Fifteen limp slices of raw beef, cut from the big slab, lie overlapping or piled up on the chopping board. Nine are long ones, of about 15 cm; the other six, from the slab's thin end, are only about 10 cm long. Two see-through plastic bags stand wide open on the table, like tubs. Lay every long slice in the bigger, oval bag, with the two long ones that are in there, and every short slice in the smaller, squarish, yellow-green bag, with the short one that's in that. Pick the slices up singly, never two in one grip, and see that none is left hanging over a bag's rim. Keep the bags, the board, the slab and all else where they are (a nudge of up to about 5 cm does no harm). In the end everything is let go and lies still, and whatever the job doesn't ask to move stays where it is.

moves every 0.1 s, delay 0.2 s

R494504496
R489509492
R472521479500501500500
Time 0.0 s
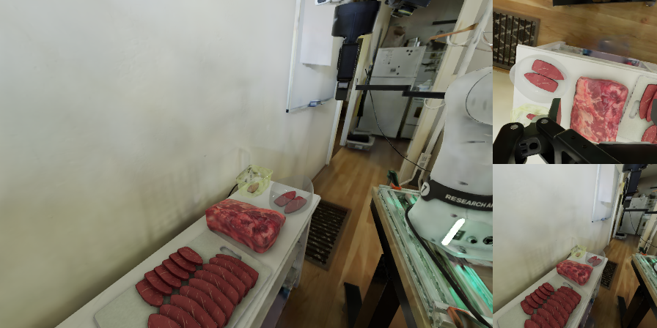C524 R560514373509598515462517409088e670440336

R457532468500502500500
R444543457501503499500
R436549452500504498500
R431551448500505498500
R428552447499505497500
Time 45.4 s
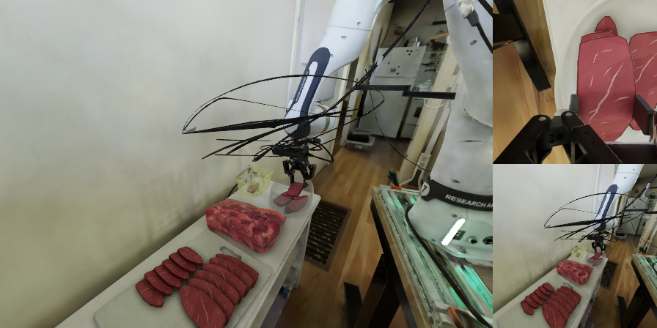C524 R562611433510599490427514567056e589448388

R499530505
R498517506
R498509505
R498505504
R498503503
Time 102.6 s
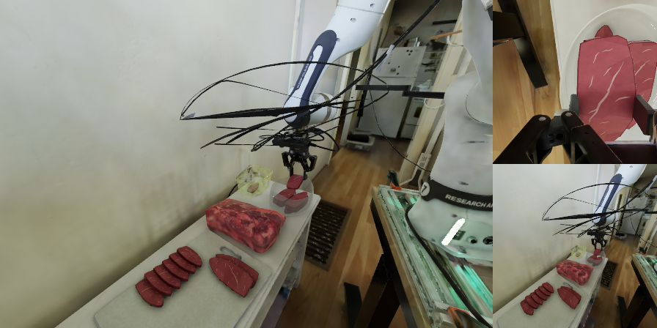C524 R561602433508599490426512566056e590444380

R498552502
R496537504
R495525506
R495514507
R494507506
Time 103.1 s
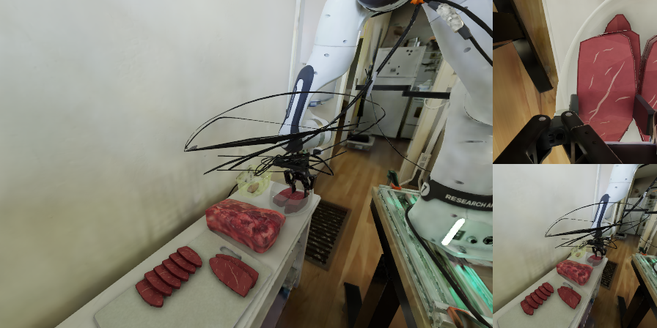C524 R563619431511599490428515568056e580455387

R494503506
R494501505
R495501504
R496501504
R497502503500500500514
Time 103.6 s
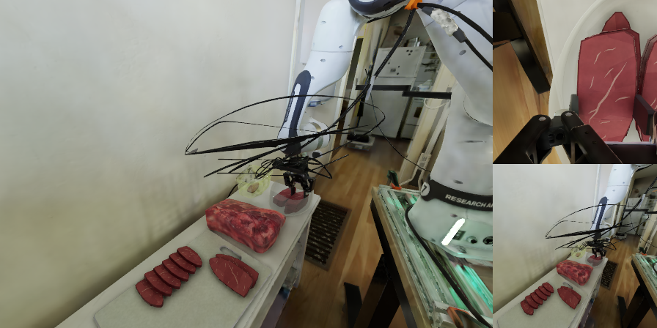C524 R563622432511599490428514568056e579457389

R498502502500500500511
R499502500500500500511
R500501499500500500505
hold
hold
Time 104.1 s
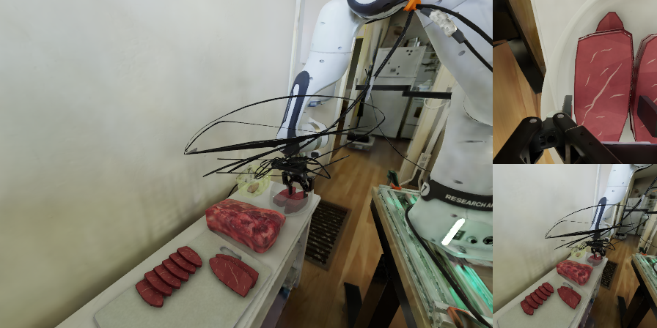C524 R562622433510599491428514567067e578457389

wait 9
R500491501
R499482501
R495459502
R491436500
R480428481499496499521
R470427461499493499521
R460446436499485498519
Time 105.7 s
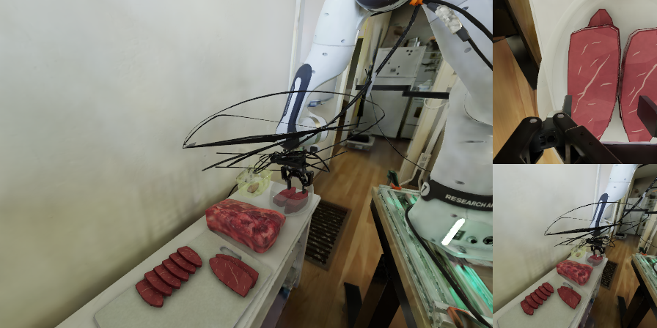C524 R560614436510599492426513566068e581453385

R455465421499478496510
R454481415500471495500
R455491416500467494500
R455495419501463494500
R454496423501461494500
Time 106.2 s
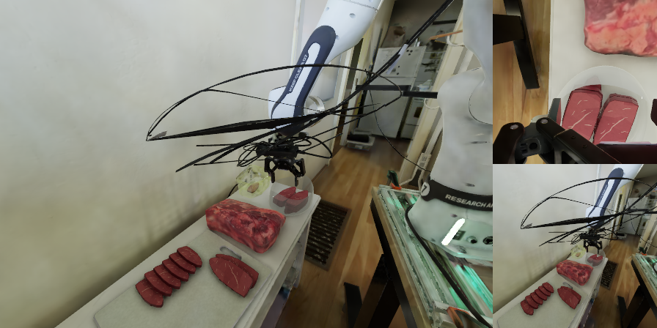C524 R541599413513599494411514543088e587442370

R450495427502459494500
R448496430502457494500
R446498432503456494500
R445501433503455493500
R444507434503456493500
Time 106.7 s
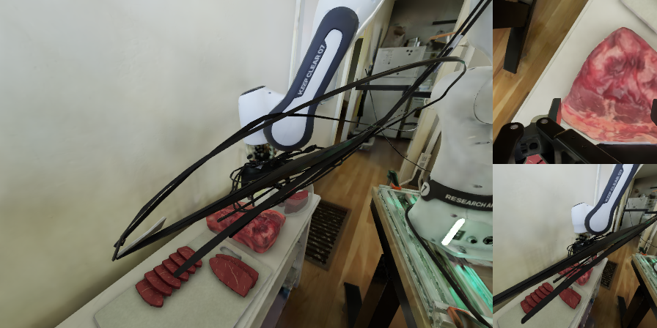C524 R520597377517598504402518486088e583444357

R443512435503457494500
R447528442504461494500
R451543450504464494500
R465562470505469495500
R477576488505473495500
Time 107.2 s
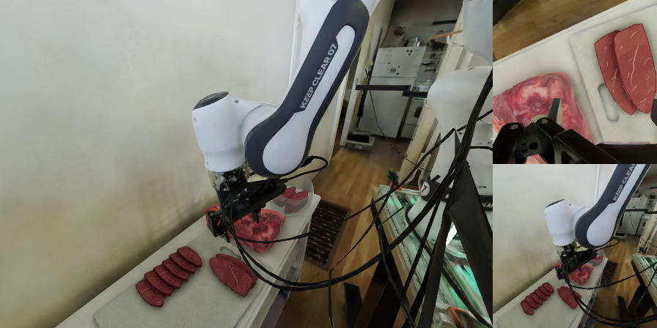C524 R501601349516598513424521439088e573453348

R486572502504482497500
R490563509504489498500
R491545510503494500500
R491529509503496500500
R491515508503497501500
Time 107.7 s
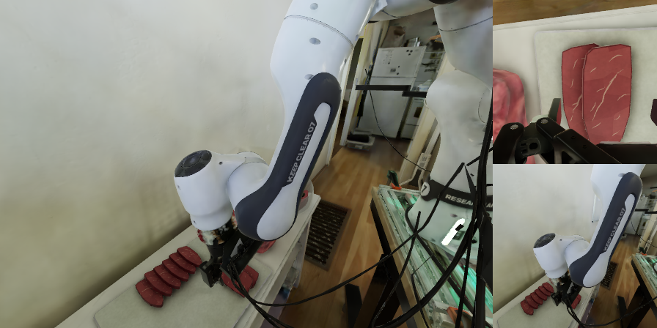C524 R498625344517597518440525424088e562468343

R492506508503498501500
R493501507503498501500
R494500507503498500500
R495500507503499500500
R496501508503499500500
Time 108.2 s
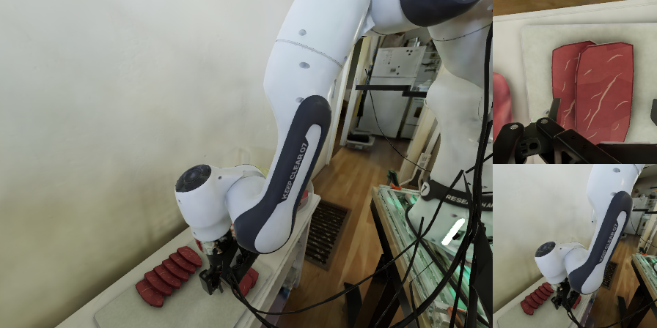C524 R497628345517597518441524423088e559473342

R498501507503499500500
R499501505
R500501502
hold
hold
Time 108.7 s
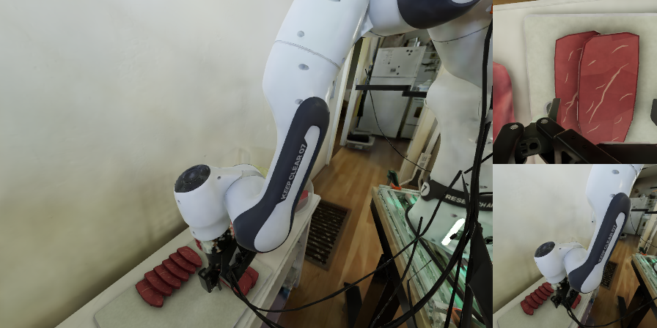C524 R496629347516597520442525422088e559473342

hold
hold
hold
hold
hold
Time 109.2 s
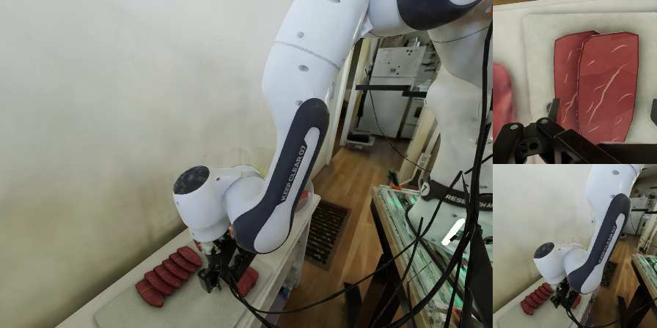C524 R496629346516597521442526423088e559474342

hold
hold
R500500500500500500491
R500500499500500500491
R500500499500500500460
R500500499500500500463
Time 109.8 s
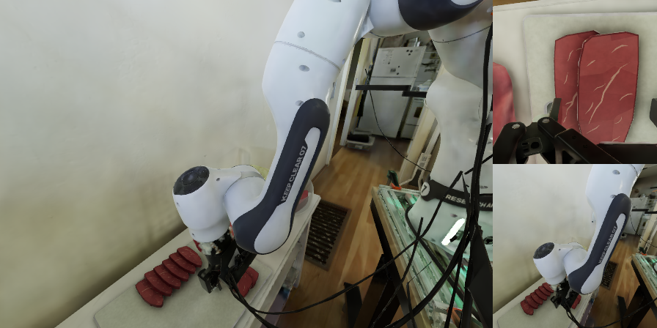C524 R496629346516596521442526423079e559474342

R500500499500500500465
R500500499500500500474
R500500500500500500483
R500500500500500500486
R500500500500500500486
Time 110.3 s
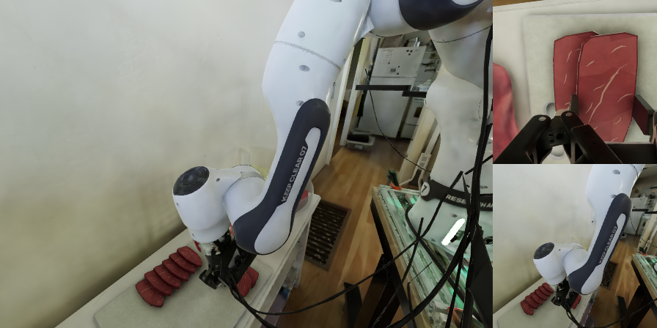C524 R496629346516596521442526423056e559473342

R500500500500500500486
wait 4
R500493500
R500485500
R499464499499500500490
R499443499498500501490
R503421503495500503490
R510408506492500505490
R528415524488499506490
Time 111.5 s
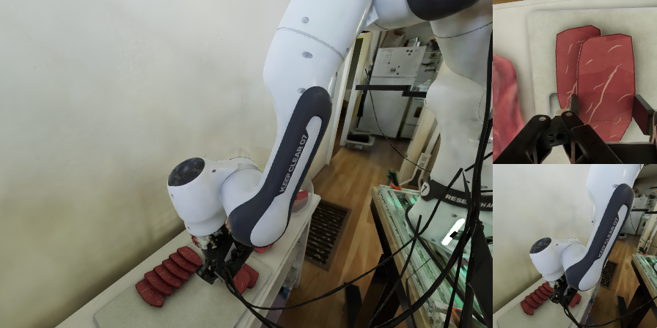C524 R493622346515597521441526424056e562469343

R543428540486499507490
R556453555485498508490
R560473561485498509490
R556486554488498508490
R549492544490498507490
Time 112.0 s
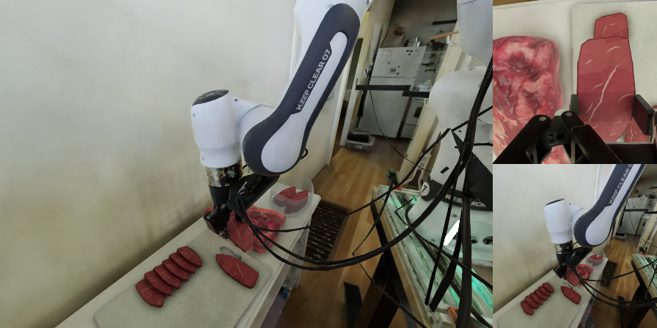C524 R501597362507599509438512422056e577449354

R534492527493498506490
R522491514494497506490
R512491503496497505490
R506491498497498504490
R503491496498498504490
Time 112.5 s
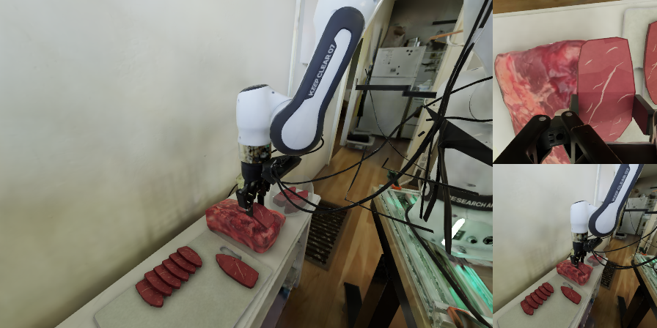C524 R513597376504600502438504422056e584443363

R501492496498498504490
R501492498498499504490
R501492499498499504490
R502493500499499503490
R502494500
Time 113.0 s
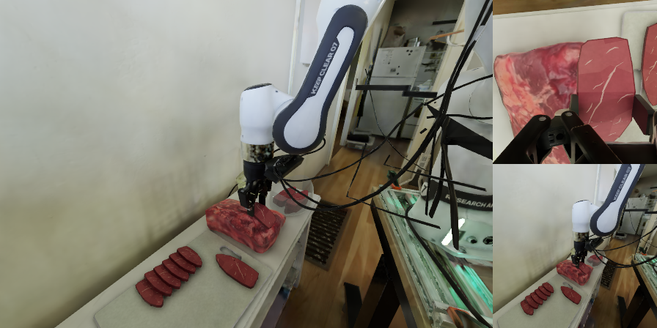C524 R514596375502600501439502421056e586442363

R502497500
hold
hold
R499502500
R498502500
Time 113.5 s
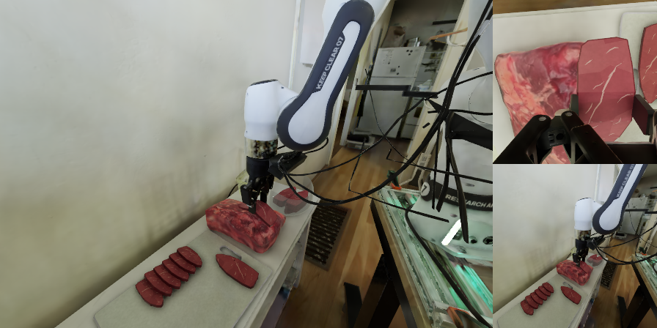C524 R515594375500600500439500421056e588440364

R498502500
R498502500
R498502500
R498502500
R498502500
R498502500
R502502507500503500490
R506502513500506500490
R518502533500518501490
R529501549500529502490
R539501562500541504490
R545498566500548504490
R546495562500551505490
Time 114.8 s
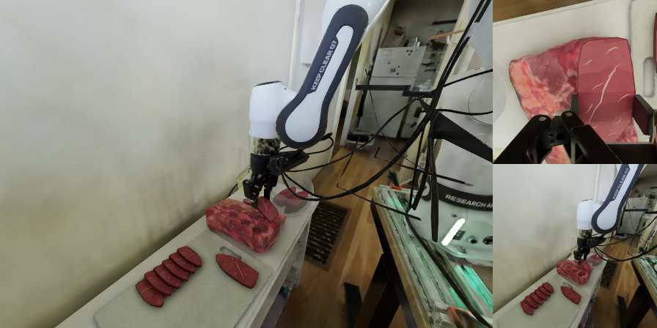C524 R520596388498600500423498437056e589440366

R544493558500553505490
R542492554500553505490
R540492552500554505490
R541492554500554506490
R541492556500554506490
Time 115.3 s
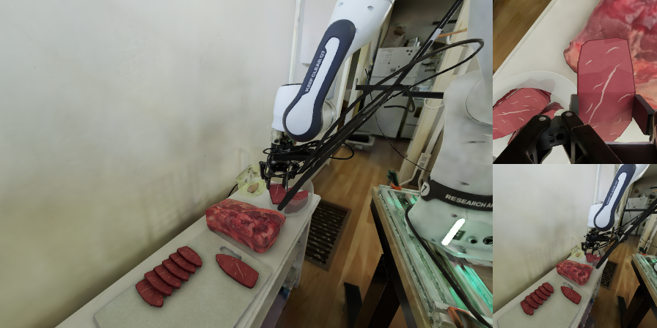C524 R535596413493600503400493498056e593439373

R541497559499551505490
R541502560499549505490
R530523551499538504490
R518543542500527503490
R503559527500515501490
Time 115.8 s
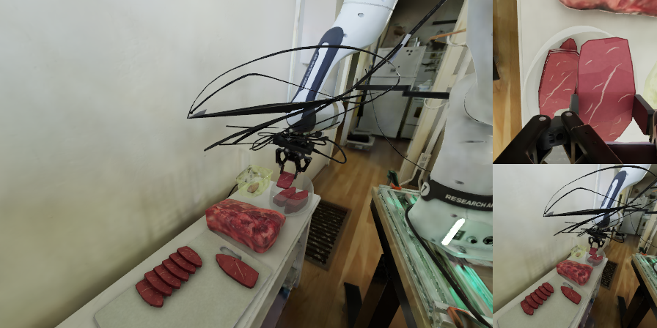C524 R552596435490599508419487557056e594442381

R494570516499507500490
R490563510
R489552508
R490537508
R491526507
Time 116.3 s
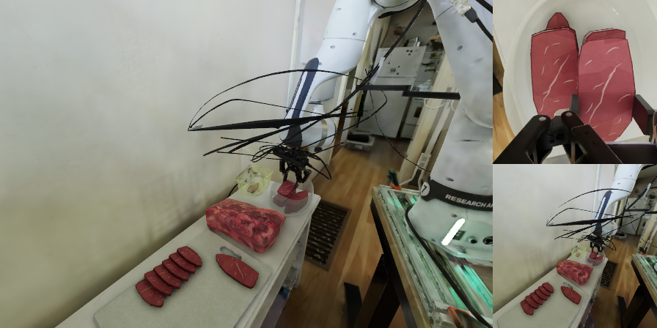C524 R554615441491599509427487567056e588453395

R492515505
R494508504
R495504503
R496501502
R497501502
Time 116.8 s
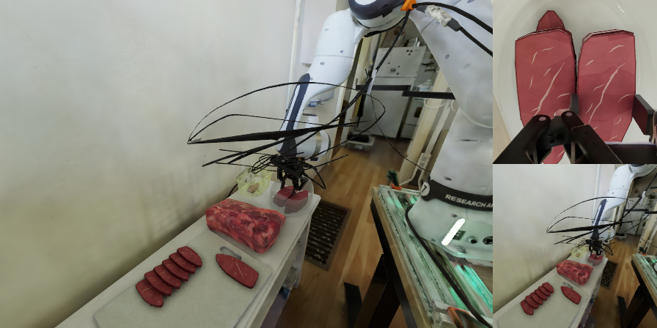C524 R552622443490599509428487568056e585460401

R497501502
R498501501500500500514
R499502501500500500511
R500502500500500500511
R500501499500500500505
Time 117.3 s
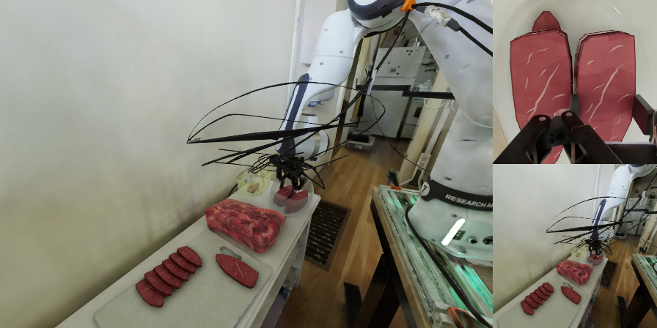C524 R551622443490599509428486568059e585460401

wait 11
R502492499
R502484498
R504461494
R505440490
R497429470499496499521
R486426451498493499521
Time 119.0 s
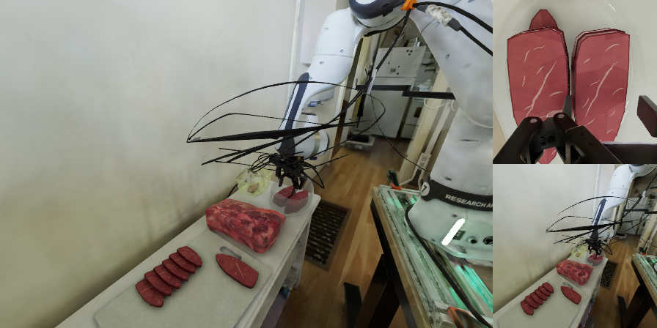C524 R552618445490599511427485567067e586456396

R472442427498485499519
R465460412498477498511
R463478406498470496500
R464488409498466495500
R464493415499462494500
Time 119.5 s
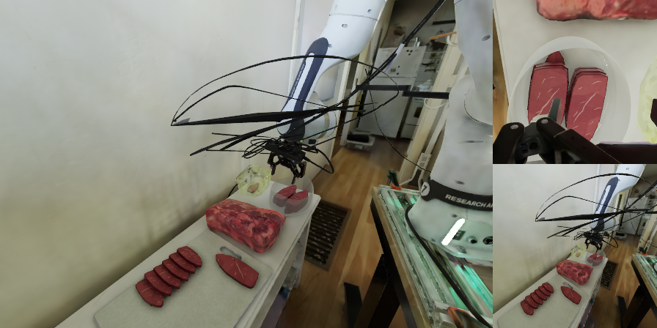C524 R539600423489599509413486548088e588443376

R462494419499460494500
R461494421499458494500
R459493423500456494500
R456493424500454494500
R454495424500454494500
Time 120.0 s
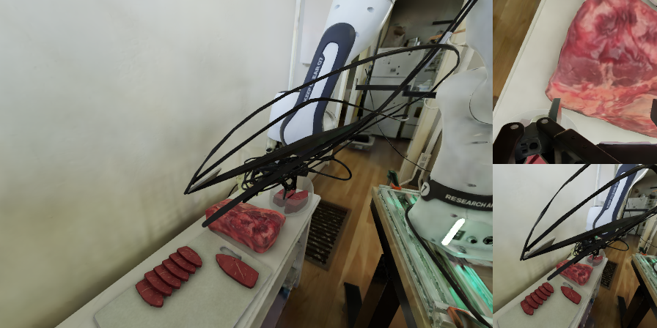C524 R525599393491600504400491502088e586442364

R453504426501455494500
R453514428501456494500
R459535439502459494500
R464554450502462494500
R475570471502468495500
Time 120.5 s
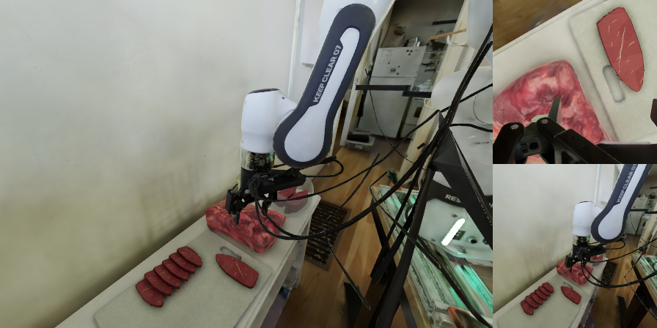C524 R506599359495600499418495443088e580447356

R484580488503473495500
R489573500502482497500
R491562504502490498500
R491544505501495499500
R491529504501497500500
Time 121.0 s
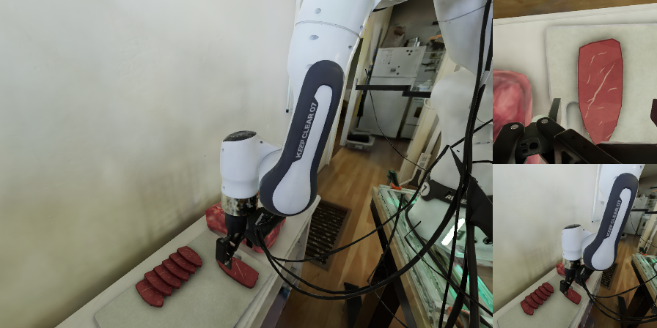C524 R502621351500600499438499421088e566461353

R492514503
R494506502
R495501502
R496500502
R498500503
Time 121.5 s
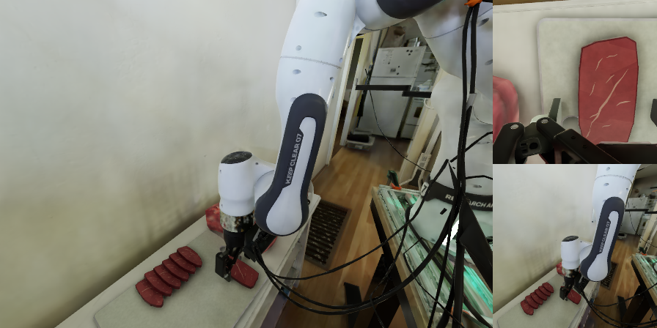C524 R500631351500600499440499420088e560470353

R499500503
R499500503
R500501502
R500501502
hold
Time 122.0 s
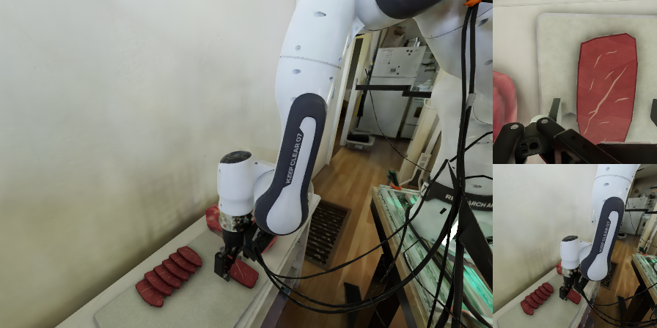C524 R500631351500600499442499419088e560470354

hold
hold
hold
hold
hold
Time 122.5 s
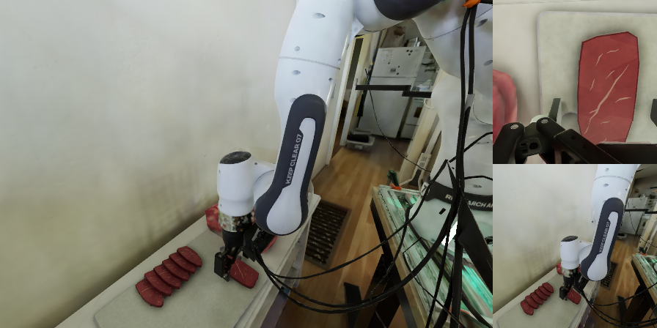C524 R500631352500600499441499419088e560470354

hold
hold
R500500499501500500491
R499500499501500500491
R499500499501500500460
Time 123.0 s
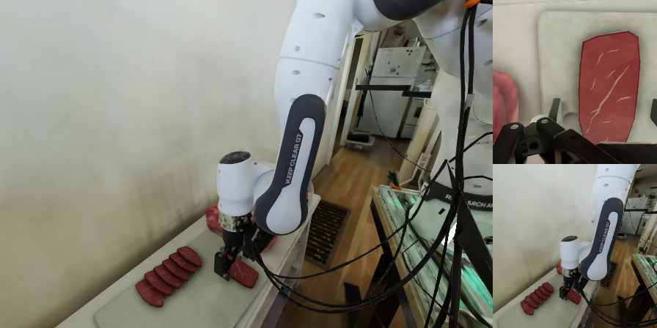C524 R500631352500600500441500419087e560470354

R500500499500499500463
R500500500500500500465
R500500501500500500474
R500500501500500500483
R500500501500500500486
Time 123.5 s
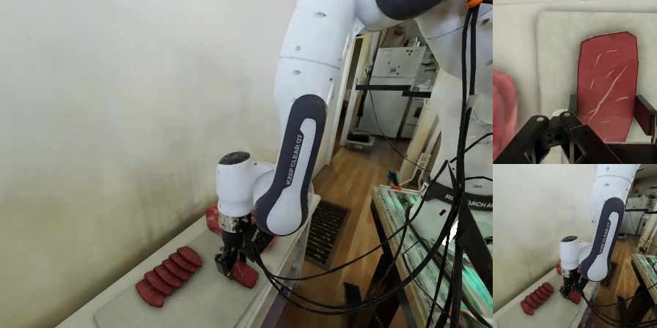C524 R500631352500600500441500419056e560470353

R500500501500500500486
R500500501500500500486
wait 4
R500495501
R501489501
R501471502
R502454503
R504432503
R509416503
R520411512
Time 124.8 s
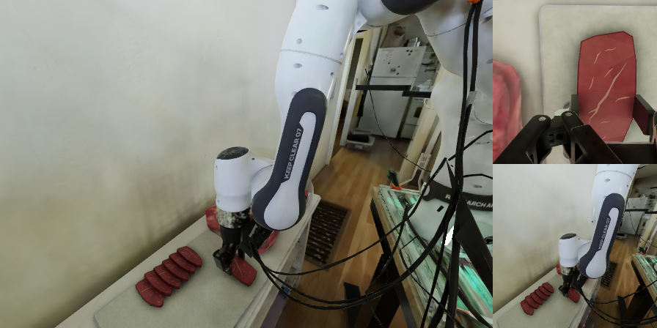C524 R498625353500600501441501420056e564464354

R530413521
R543432538
R552450552
R556470558499497500490
R555483557499497500490
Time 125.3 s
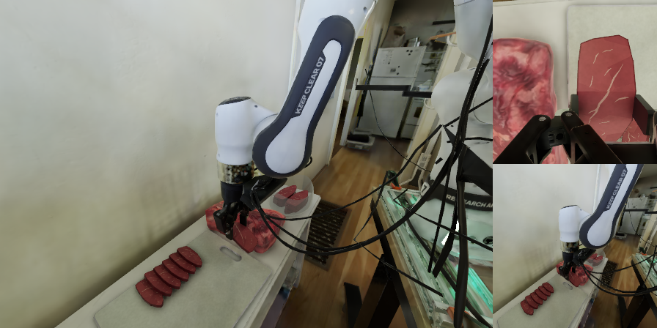C524 R503599363500600501439501421056e578448357

R546490546499497501490
R537492535499497502490
R525492521499497503490
R517491512499497503490
R509491504499497503490
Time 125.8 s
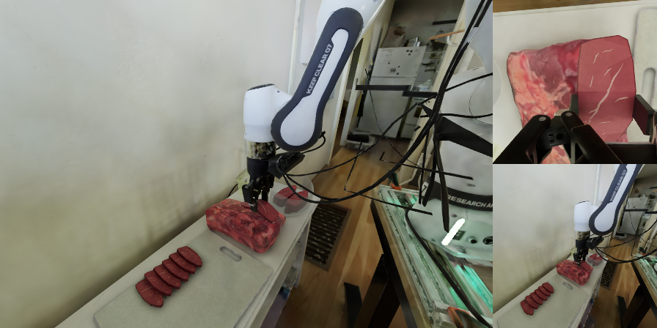C524 R518597383503600500439502421056e586442364

R505491499500497504490
R503491497500497504490
R502492497500498504490
R502492497500498503490
R502492497499498503490
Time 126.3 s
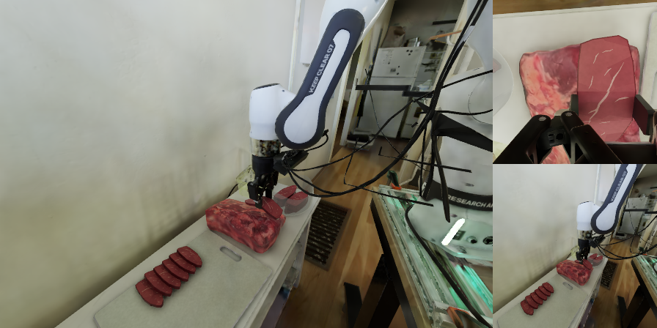C524 R520596385503600500440502420056e588441365

R502493497499498503490
R502494497
R501497498
hold
hold
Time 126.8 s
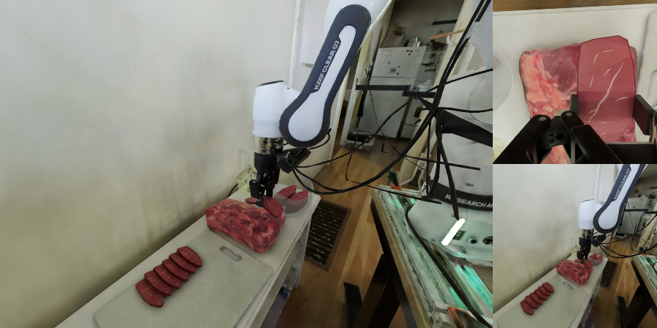C524 R521594384500600500441500419056e590440365

R499502500
R499502500
R498502500
R498502500
R499502500
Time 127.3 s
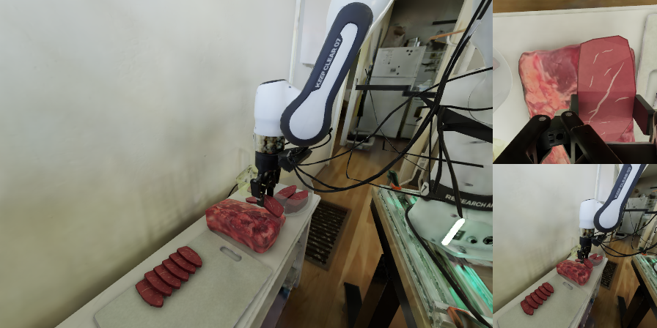C524 R521594384500600500441500419056e591439366

R499502501
R499502501
R499502501
R504502508500504499490
R509502515501509498490
R522502532501524497490
R534501546501537496490
R542500553501548495490
R545498553500553494490
R544497549500556493490
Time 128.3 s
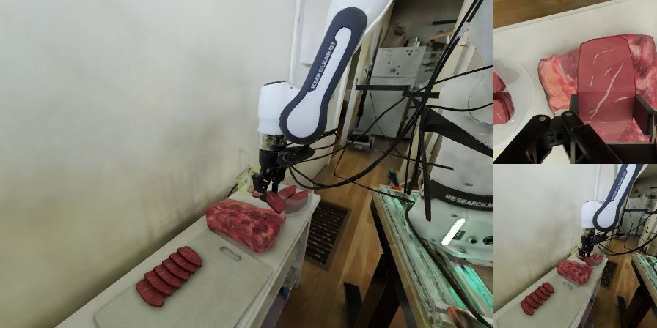C524 R526595394501600500424501435056e591439367

R542495545500557493490
R540494543500558494490
R539494543500558494490
R540495547499558494490
R541496551499558494490
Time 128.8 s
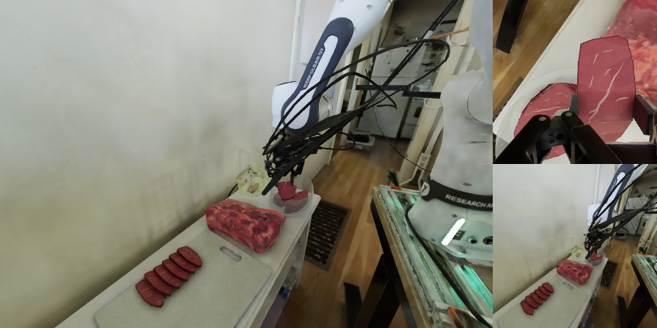C524 R544596416508600497401508507056e593439373

R538511547499551494490
R535527542499544494490
R525548525499529495490
R516564512500517495490
R507563504501508496490
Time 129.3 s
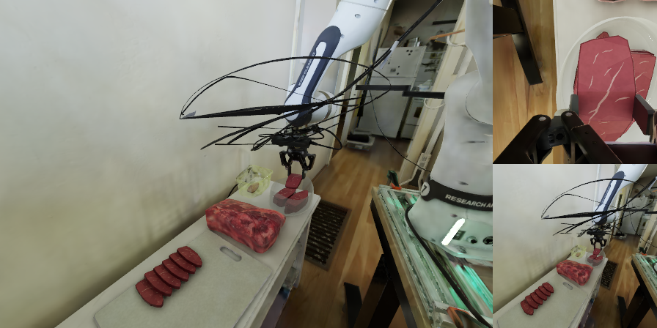C524 R558598432508599491420511559056e593441378

R501556500501503497490
R498541501
R497529503
R496515505
R496507505
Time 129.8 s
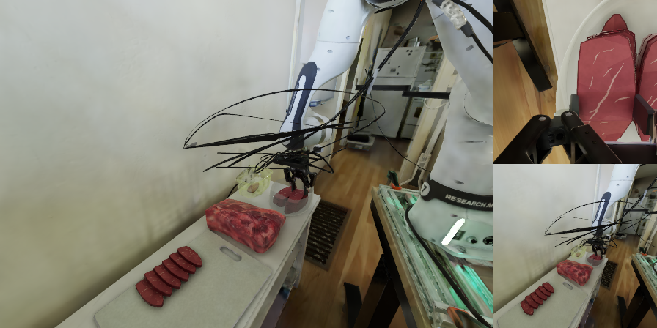C524 R563617432511599491428514568056e581453387

R495502505
R495500504
R496500503
R497501501
R499501500499499500514
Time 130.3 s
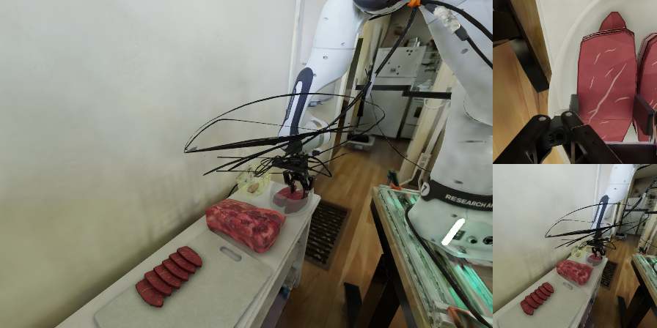C524 R562620433510599491428514568056e580456388

R500501500499499500511
R501501500499500500511
R501501499499500500505
hold
hold
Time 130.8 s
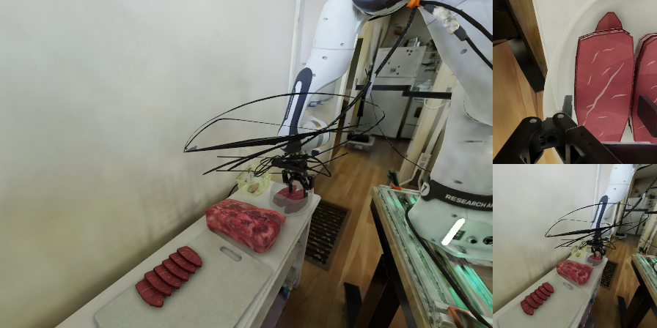C524 R562620433510599491427513567067e580456389

hold
hold
hold
hold
hold
hold
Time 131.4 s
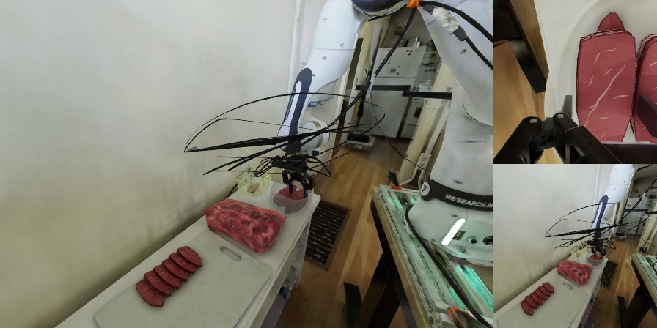C524 R562620433510599490427514567067e581455388

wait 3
R499490501
R498481502
R492459501
R487438500
R468432484501495501521
R452435467501491503521
R439454448501483505519
R434473437501477506510
